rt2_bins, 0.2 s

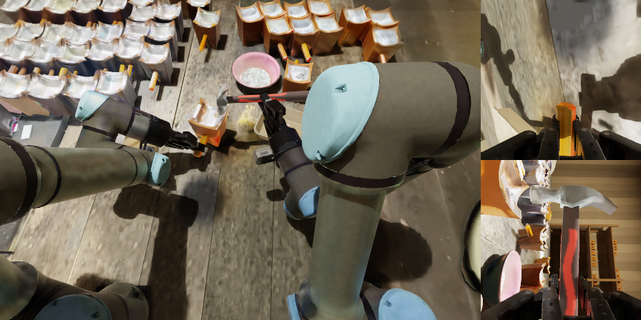R 513 -73 203, 94 34 0, 0 0 100, 25. L 445 118 66, 0 -73 -68, 25 66 -71, 15. Camera 80 2 755, 42 -1 -91, -1 -100 1

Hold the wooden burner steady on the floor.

0 128 128 119 128 128 128 255 128 128 128 128 128 128 255
